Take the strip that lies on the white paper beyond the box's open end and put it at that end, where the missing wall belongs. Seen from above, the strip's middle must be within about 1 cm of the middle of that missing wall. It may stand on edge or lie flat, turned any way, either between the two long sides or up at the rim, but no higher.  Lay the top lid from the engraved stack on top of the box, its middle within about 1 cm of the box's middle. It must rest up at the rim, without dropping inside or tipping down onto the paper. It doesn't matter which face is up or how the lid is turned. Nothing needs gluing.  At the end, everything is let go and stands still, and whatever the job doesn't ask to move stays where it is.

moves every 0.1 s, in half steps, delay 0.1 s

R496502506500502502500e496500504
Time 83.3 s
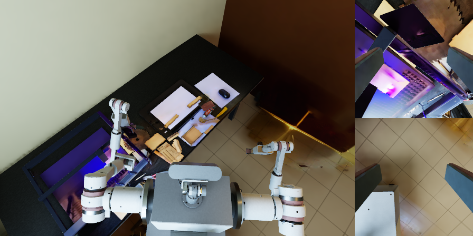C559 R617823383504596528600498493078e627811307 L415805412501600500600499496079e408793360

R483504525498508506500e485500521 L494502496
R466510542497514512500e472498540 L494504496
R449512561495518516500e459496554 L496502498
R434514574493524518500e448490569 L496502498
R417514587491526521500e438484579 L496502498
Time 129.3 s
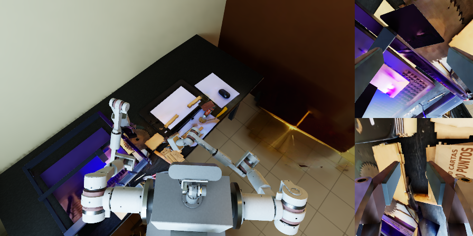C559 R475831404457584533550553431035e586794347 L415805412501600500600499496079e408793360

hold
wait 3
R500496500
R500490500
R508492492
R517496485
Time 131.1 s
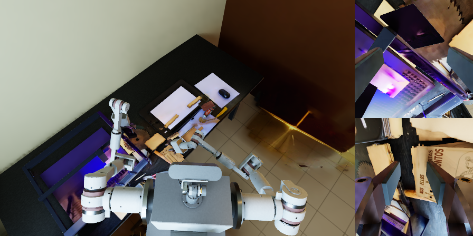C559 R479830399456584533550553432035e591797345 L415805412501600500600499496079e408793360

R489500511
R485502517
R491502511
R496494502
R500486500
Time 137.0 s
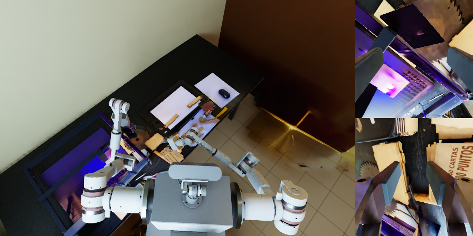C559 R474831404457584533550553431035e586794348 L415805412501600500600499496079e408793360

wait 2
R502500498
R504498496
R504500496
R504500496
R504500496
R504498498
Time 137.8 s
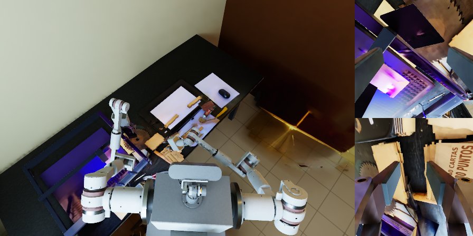C559 R475831403457584533550553431035e586794347 L415805412501600500600499496079e408793360

hold
R502500498
R502500496
R504500496
R504500496
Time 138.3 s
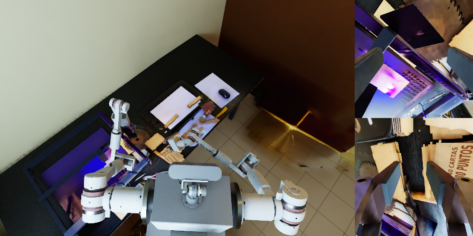C559 R476830402457584533550553431035e587795347 L415805412501600500600499496079e408793360

R504498496
R504498496
hold
hold
hold
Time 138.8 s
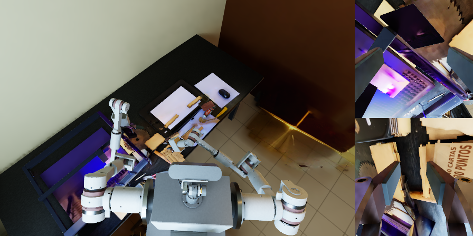C559 R476830402457584533550553431035e588795347 L415805412501600500600499496079e408793360

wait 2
R504490498
R508478494504498502500
R506474494506498504500
R508478496
R513486489506500504500
R517494485508500504500
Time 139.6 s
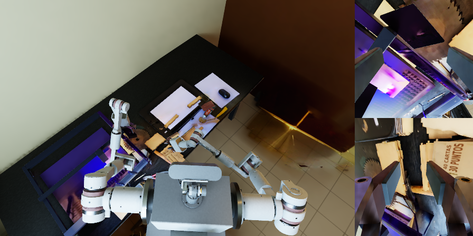C559 R478825400455582535550556434035e591796346 L415805412501600500600499496079e408793360

R521500481506500504500
R521498481508500506500
R521500481508500504500
R521498481506498504500
R521498483506498506500
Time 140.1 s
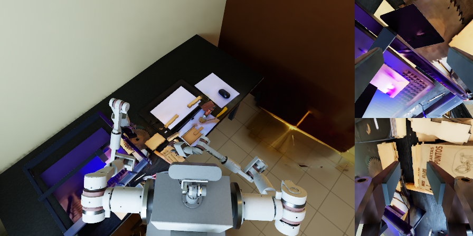C559 R484824395452578541548562438035e599800341 L415805412501600500600499496079e408793360

R519500485506500504500e524520469
R519502483506500502500e520520467
R519502481508500504500
R521500481508498506500
R521502481506498504500
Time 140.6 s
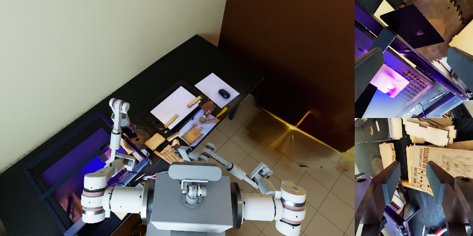C559 R489824390449572546545569443035e606805333 L415805412501600500600499496079e408793360

R523502483506500504500
R521500481508500504500e530518458
R521500481508500504500e528518454
R521502481506500506500
R521502481506500504500
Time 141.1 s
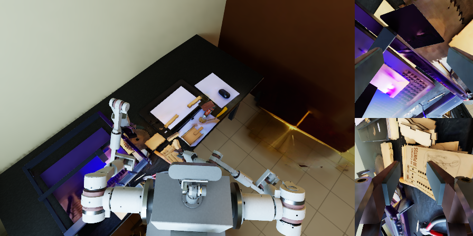C559 R494824385445567551542574448035e615809324 L415805412501600500600499496079e408793360

R521502481506498504500
R521502481508498504500
R523502481508500504500e527514444
R521502481506500504500e525514441
R521504479506500504500
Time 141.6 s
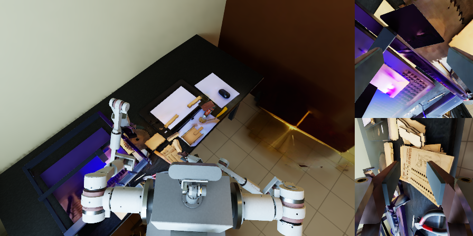C559 R499824380442561555540579454035e624811314 L415805412501600500600499496079e408793360

R521502481506498504500
R523502481506500504500
R523502483508500506500e529504442
R521504481508498506500e529502438
R521506481506500504500
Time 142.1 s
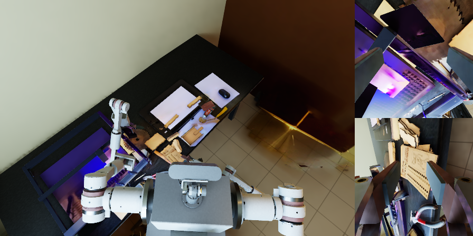C559 R505823375439553558536585461035e632811302 L415805412501600500600499496079e408793360

R519504483506500504500
R515502485504500504500
R513502487504500504500e516498457
R513502487506500502500e514498453
R511504487504500502500
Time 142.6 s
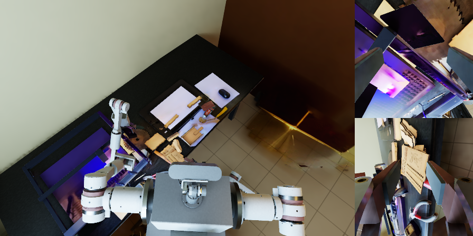C559 R509823371437548561533588466035e639810291 L415805412501600500600499496079e408793360

R510502491
R512504491502500502500
R508500494e506498464
R504506496504500504500e502498458
R502508496506500508500
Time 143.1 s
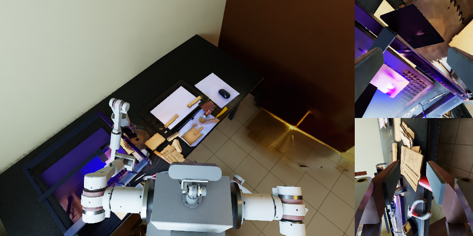C559 R511823369436544563531590469035e642809284 L415805412501600500600499496079e408793360

R504510496506500506500
R504510498504500504500
R502508498504500504500
R502506498504500504500e496498468
R502506498502500504500e496498468
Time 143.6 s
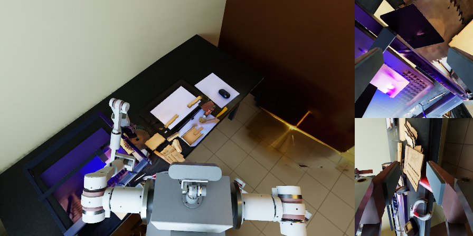C559 R512825369433536565526593475035e644808277 L415805412501600500600499496079e408793360

R502506498502500504500
R502506498504500504500
R502506500
R502506498502500502500
R500504500504500504500
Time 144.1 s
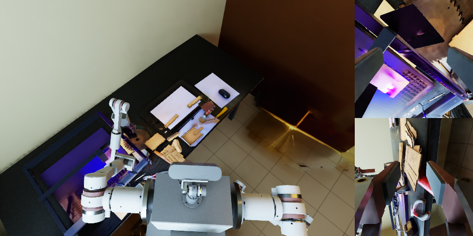C559 R512826369432532566523595477035e644808272 L415805412501600500600499496079e408793360

R500506500
R500506498502500502500
R500504500504500504500e493500478
R500506500e493500478
R502508500502500504500
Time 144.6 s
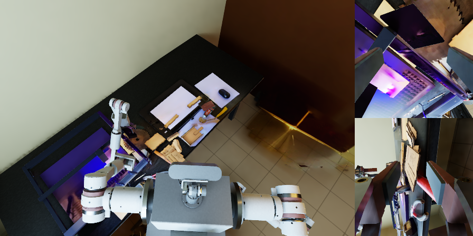C559 R512828368431529567521596480035e643807269 L415805412501600500600499496079e408793360

hold
hold
hold
hold
hold
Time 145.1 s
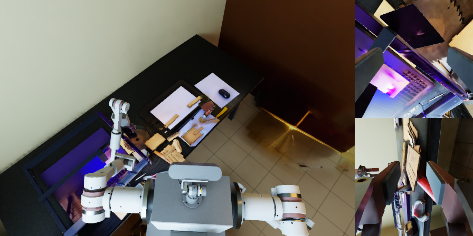C559 R512828369431526567519597482035e643807267 L415805412501600500600499496079e408793360

hold
R496504504504502504500
R492508506509502510500
R490516509511502513500
R491518513515502515500
R487514513508502508500
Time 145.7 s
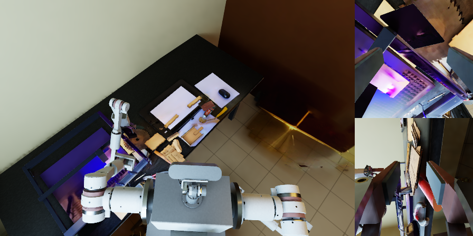C559 R510830371430513570509599491035e639808264 L415805412501600500600499496079e408793360

R485510515
R483500517
R483498517
R483498517
R485498517
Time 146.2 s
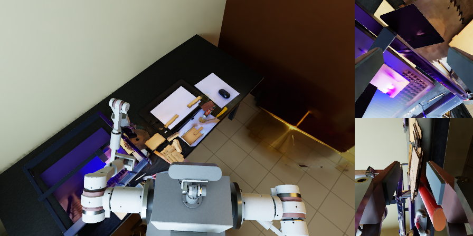C559 R506831375430512570509599491035e634810266 L415805412501600500600499496079e408793360

R491496511
R494494504
R498498500500500502486
R502502498500500502486
R502500498500500500479
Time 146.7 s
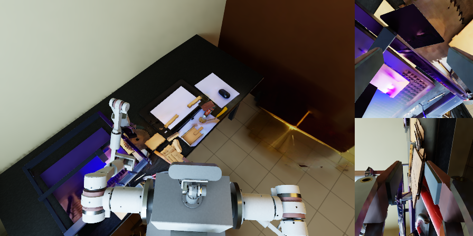C559 R505830376430512571508599492027e632811268 L415805412501600500600499496079e408793360

R500492500500500500487
R500490500500500500489
R500492500
R500496500502500500493
hold
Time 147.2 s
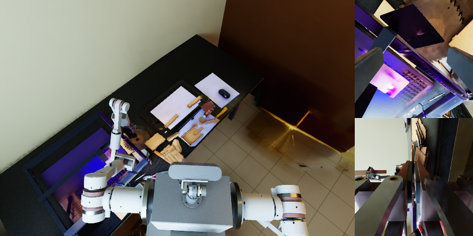C559 R505829376430512570508599492003e633811267 L415805412501600500600499496079e408793360

hold
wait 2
R500488500
R502476500
R500482500
R500482500
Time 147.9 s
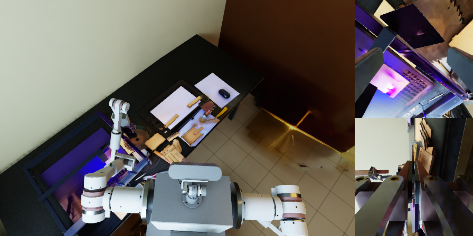C559 R505826376430511571508599492002e633811267 L415805412501600500600499496079e408793360

R502476498
R502472498
R502480498
R500492500
hold
